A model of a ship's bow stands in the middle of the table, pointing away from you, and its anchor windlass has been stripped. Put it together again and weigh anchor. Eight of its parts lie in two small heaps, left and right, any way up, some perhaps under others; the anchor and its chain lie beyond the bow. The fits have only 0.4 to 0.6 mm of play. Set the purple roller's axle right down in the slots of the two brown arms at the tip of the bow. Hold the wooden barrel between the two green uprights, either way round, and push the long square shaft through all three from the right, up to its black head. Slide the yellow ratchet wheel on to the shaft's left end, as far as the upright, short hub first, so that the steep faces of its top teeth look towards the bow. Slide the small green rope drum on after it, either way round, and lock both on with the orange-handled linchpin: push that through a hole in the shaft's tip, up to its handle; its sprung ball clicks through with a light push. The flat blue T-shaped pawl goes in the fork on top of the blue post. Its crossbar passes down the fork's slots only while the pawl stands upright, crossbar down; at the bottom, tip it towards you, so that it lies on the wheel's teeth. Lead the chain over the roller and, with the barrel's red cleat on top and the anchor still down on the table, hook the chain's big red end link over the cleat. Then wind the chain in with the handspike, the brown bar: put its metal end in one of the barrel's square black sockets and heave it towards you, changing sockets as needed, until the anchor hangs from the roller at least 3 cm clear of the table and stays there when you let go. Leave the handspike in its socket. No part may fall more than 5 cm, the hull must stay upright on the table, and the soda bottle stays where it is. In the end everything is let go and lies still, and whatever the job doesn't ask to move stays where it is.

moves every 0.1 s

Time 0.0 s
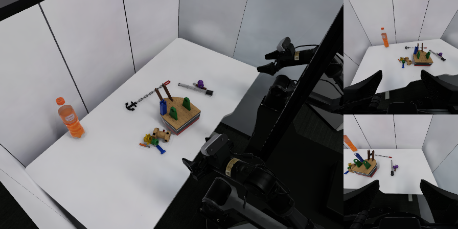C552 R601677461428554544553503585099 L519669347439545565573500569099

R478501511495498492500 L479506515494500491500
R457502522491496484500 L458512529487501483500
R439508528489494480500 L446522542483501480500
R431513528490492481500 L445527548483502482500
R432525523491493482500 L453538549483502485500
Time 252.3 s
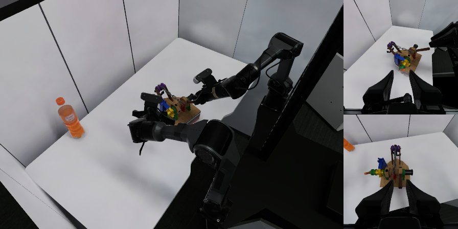C552 R526688421452573549573502569029 L489688400522557579596501472039

done
